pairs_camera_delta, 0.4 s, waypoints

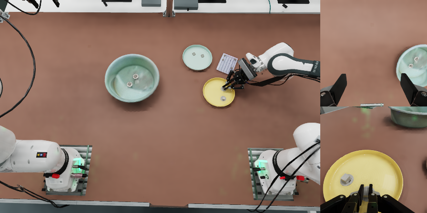R 380 -112 1110, -70 50 50, -40 -86 31, 15. L -475 -425 813, 6 31 95, 100 -2 -5, 89. Camera 1038, -1 -33 -94

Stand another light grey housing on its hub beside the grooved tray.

R: position x=+5 y=-16 z=-36 rotation rx=+5.0 ry=+12.6 rz=-3.2 grip=-10 | L: position x=+0 y=+0 z=+0
